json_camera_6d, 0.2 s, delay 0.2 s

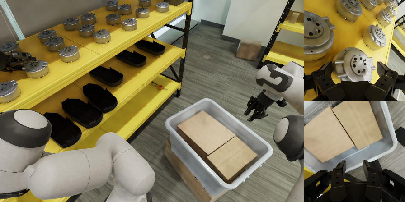R 516 79 1033, -34 71 62, 8 68 -73, 35. L -539 -162 857, 48 -4 88, 82 -33 -46, 85. Camera 959, -1 -70 -72
{"right": {"position": [0.516, 0.079, 1.033], "rotation": [0.937, 0.196, 0.288, 0.082, 0.679, -0.730], "gripper": 0.035}, "left": {"position": [-0.539, -0.162, 0.857], "rotation": [-0.304, -0.944, 0.127, 0.823, -0.328, -0.465], "gripper": 0.085}}

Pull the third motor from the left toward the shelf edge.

{"right": {"position": [0.516, 0.079, 1.032], "rotation": [0.937, 0.196, 0.288, 0.082, 0.679, -0.730], "gripper": 0.036}, "left": {"position": [-0.506, -0.174, 0.879], "rotation": [-0.294, -0.945, 0.145, 0.844, -0.328, -0.425], "gripper": 0.085}}
